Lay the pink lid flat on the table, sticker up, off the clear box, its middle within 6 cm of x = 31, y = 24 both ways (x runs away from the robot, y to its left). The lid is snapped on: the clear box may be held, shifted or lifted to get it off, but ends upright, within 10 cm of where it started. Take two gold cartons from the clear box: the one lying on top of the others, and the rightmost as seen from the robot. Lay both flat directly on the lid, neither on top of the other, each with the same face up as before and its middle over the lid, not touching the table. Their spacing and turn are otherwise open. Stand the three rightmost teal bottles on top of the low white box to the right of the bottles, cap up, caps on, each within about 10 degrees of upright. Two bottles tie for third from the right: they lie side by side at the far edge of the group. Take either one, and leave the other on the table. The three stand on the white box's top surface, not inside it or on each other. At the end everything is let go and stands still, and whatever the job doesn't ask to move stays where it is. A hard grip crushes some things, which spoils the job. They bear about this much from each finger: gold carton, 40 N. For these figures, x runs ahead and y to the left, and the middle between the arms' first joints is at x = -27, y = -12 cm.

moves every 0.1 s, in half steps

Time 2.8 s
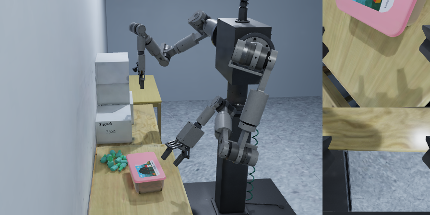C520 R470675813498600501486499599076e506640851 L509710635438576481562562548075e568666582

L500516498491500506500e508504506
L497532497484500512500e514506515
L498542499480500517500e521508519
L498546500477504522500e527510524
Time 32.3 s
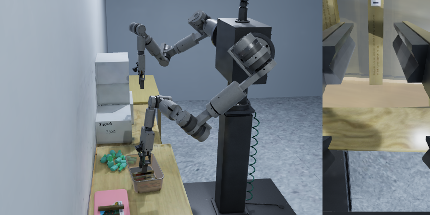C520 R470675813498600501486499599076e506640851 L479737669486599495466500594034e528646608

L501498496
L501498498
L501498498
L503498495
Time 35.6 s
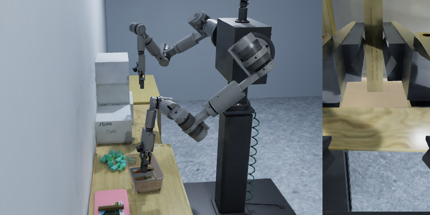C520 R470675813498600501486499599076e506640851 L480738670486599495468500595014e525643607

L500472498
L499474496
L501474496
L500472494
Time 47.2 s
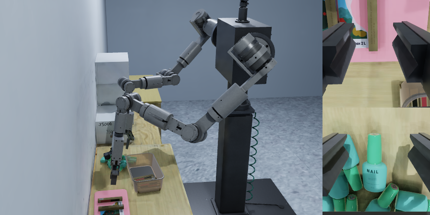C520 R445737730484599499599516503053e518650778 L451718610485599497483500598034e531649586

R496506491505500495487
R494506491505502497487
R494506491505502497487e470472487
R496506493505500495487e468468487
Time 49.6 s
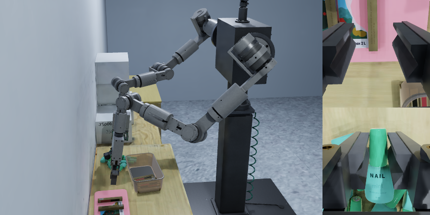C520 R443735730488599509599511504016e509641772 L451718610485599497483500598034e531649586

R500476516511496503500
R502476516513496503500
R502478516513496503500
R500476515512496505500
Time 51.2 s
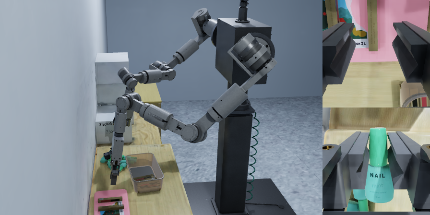C520 R443715743475588540596518520016e512640767 L451718610485599497483500598034e531649586

R500476515513498503500
R500474515512496505500e497500503
R500476516512496505500
R500476515511496503500
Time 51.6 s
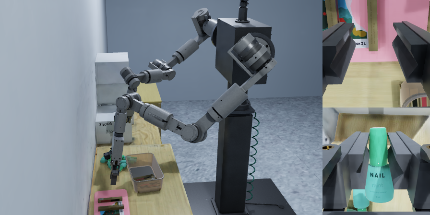C520 R443710746471583547595519525016e512639767 L451718610485599497483500598034e531649586

R500476516511496503500
R500476516514496505500
R500476516514496505500
R500476516511496503500
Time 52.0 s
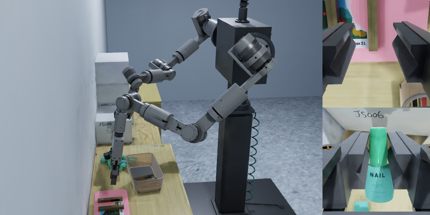C520 R443705750467578554594520529016e512640766 L451718610485599497483500598034e531649586

R498476515511496503500
R498476515511496503500
R500476516511496503500
R500476516514496505500
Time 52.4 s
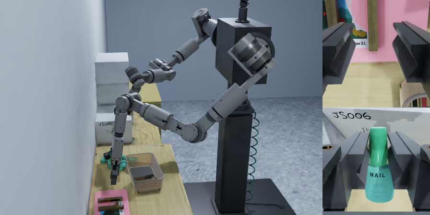C520 R442699753463572559592520534016e512640767 L451718610485599497483500598034e531649586

R500476516514496505500
R500476515511496503500
R499480513509498504500
R500484510509498504500
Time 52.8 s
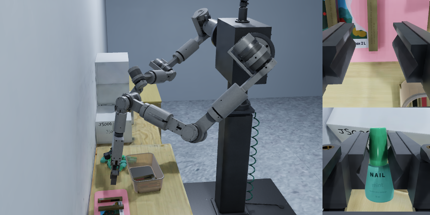C520 R442695756460566564591520537016e512640767 L451718610485599497483500598034e531649586

R500490506
hold
hold
hold
R487506532507500504500e500512516
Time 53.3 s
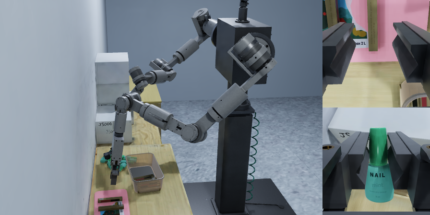C520 R442694758458564565590520538016e513642769 L451718610485599497483500598034e531649586

R457512616531498515500e502542557
R434510704560492526500e512574606
R435498743582482529500e526588644
R453482722586474524500e537582656
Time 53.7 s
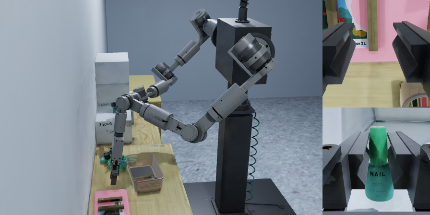C520 R430694798443521580582514555016e516654788 L451718610485599497483500598034e531649586

R473476665576472514500e541562640
R491484595549480506500e532534593
R499496537519492503500e514512538
R500498506
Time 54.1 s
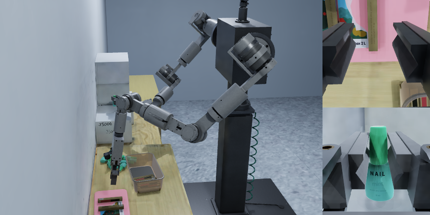C520 R427692816434495575575499566016e521662806 L451718610485599497483500598034e531649586

hold
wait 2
R500508500500500500507
R500516500
R500522498
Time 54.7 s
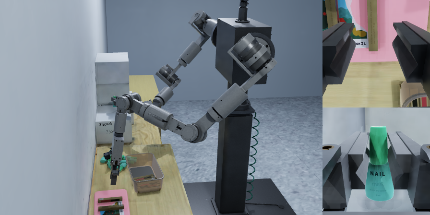C520 R427693815434494575575500566016e522662804 L451718610485599497483500598034e531649586

R500526498
R501524498
R501520498
R500516500
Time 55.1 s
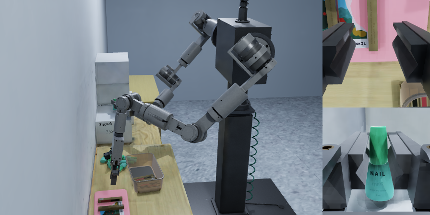C520 R427698815434494575575500566016e522662800 L451718610485599497483500598034e531649586

R500512500
R500508498
R500508498
R500506500500500498520
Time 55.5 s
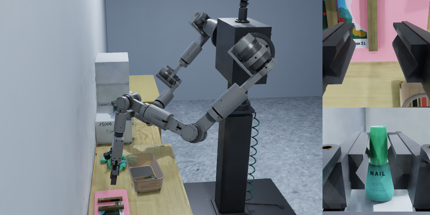C520 R427700815434494575575499566018e523661798 L451718610485599497483500598034e531649586

R500502500500500498520
R500500500500500500516
hold
R503498497
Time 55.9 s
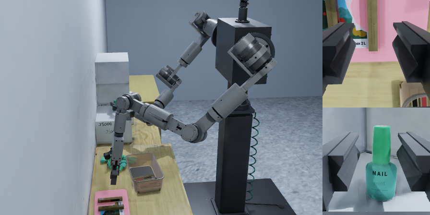C520 R427700815434495575575499567035e523662798 L451718610485599497483500598034e531649586

R505494495
R510492489
R513492486
R514492482
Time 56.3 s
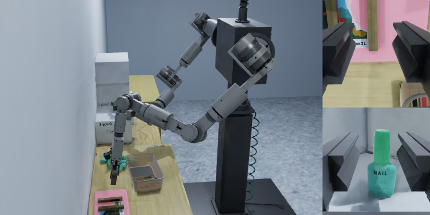C520 R429698812434495575575499566035e523662799 L451718610485599497483500598034e531649586

R514492480501498498500
R511488479504492493523
R508484482506490492523
R504480484506490492517
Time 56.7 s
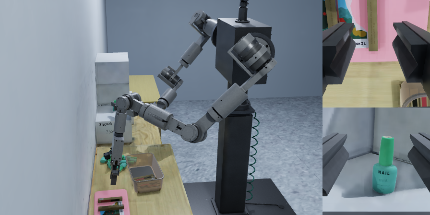C520 R431696807429496571571493570056e525663803 L451718610485599497483500598034e531649586

R501480481506488490500
R502480483506488490500
R502480483508490490500
R502480483508490490500
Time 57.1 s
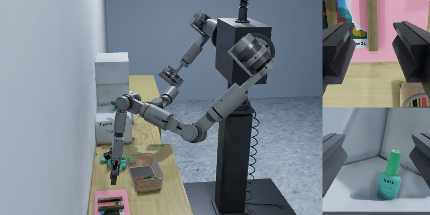C520 R431691803423498564564484576057e525664811 L451718610485599497483500598034e531649586

R502480483506488490500
R502480483506488490500
R502480483506488490500
R501480481506488490500
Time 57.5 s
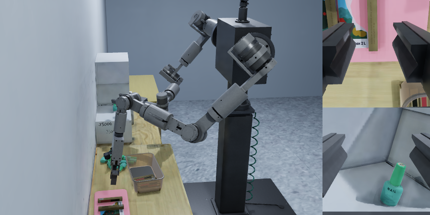C520 R432686799418501557555476580057e525664817 L451718610485599497483500598034e531649586

R502480483508488490500
R502480483508490490500
R502480483506490490500e507502521
R501480481506488490500e507502521
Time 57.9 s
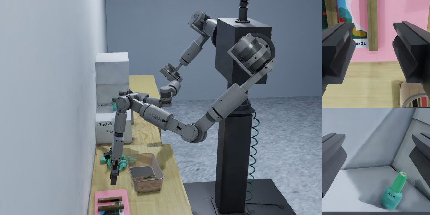C520 R432682795413505550546467583057e525664822 L451718610485599497483500598034e531649586

R501482481506488490500
R501482481507488488500
R501480481507488488500
R502488491503494495500
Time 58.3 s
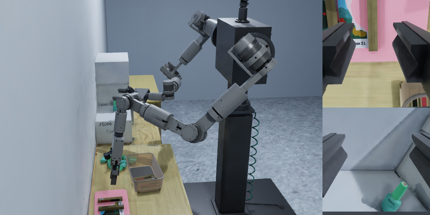C520 R433678791410509543536460584057e524663827 L451718610485599497483500598034e531649586

R502488491503494495500
R502484483506490490500
R500490490503494495500
R500488490503494495500
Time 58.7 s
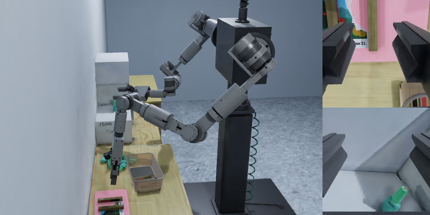C520 R433676788409512538529455584057e523662829 L451718610485599497483500598034e531649586

R502482483506490490500
R501480481506490490500
R501480481506490490500
R501480481507488488500
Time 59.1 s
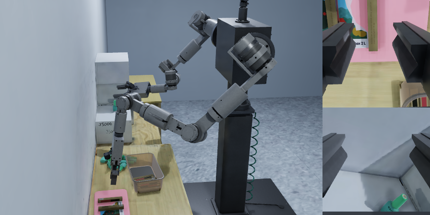C520 R434672784407518532519449584057e521660831 L451718610485599497483500598034e531649586

R501480481507488488500
R502480483506490490500
R501480481506490490500
R500484484504490493500
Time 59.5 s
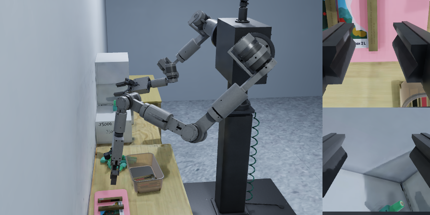C520 R434668780406523525508444582057e518658832 L451718610485599497483500598034e531649586

R501486487502492493500
R500492494503496495500
hold
Re508506500
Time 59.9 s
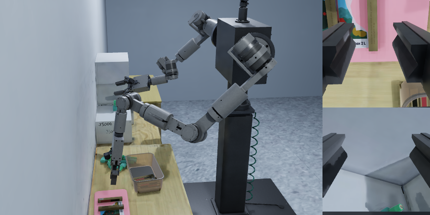C520 R434666779406525523504443582057e516657832 L451718610485599497483500598034e531649586

Re508506500
hold
hold
hold
R500498494
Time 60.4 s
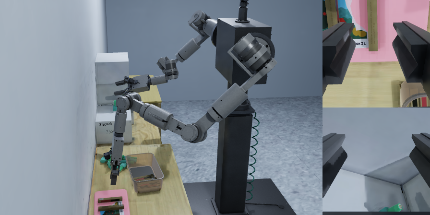C520 R434666779406526523504443582057e517658832 L451718610485599497483500598034e531649586

R500498485
R500494477
R499492473
R499492471
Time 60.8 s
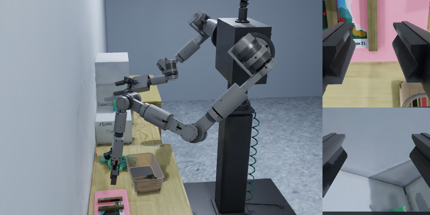C520 R434665774406526523505443582057e516658828 L451718610485599497483500598034e531649586

R501492471
R502496483
R500496484
R499494480
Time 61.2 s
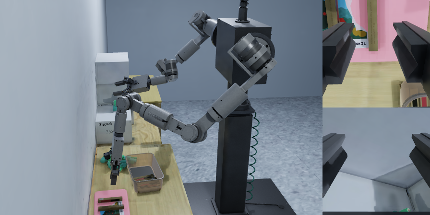C520 R434664770406526523505443582057e516658823 L451718610485599497483500598034e531649586

R500494484
R500496485
R500496484e508506482
R501494481e507506480
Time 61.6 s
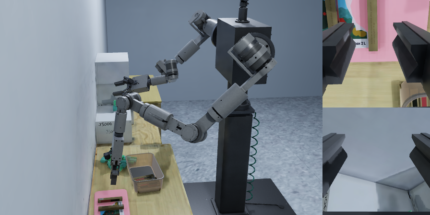C520 R434663767406525523504443582057e515659819 L451718610485599497483500598034e531649586

R501498489
R500498490
R499496488
R499496488
